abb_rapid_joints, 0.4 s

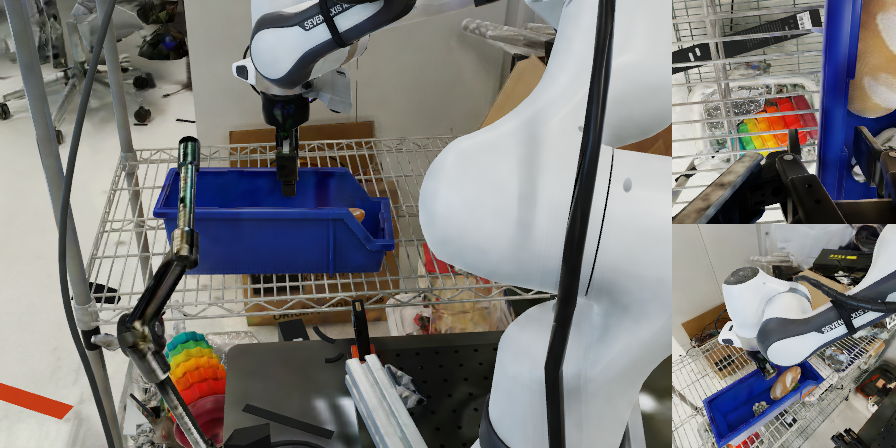R joints -20 59 52 -91 -54 122 -41, 636 244 104, -1 -1 -100, -100 1 1, 40. Camera -456 200 713, 85 -3 -53, -3 -100 0
MoveAbsJ [-20.5,59.2,52.1,-91.4,-53.8,122.4,-40.6], vmax, fine, tool0;
g_MoveTo 39.9;

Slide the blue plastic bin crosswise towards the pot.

MoveAbsJ [-25.0,53.4,57.7,-94.2,-50.9,118.0,-42.4], vmax, fine, tool0;
g_MoveTo 40.4;
